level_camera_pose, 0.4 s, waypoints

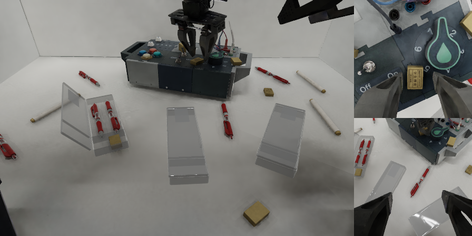R 174 57 316, -41 69 59, 87 9 49, 68. L 58 195 568, 17 97 16, 70 0 -72, 39. Camera 312, 0 59 81, 100 0 0
R543514329459569559587509549068 L515549392517597516570500428039

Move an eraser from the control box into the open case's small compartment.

L514552392515598514570500429039
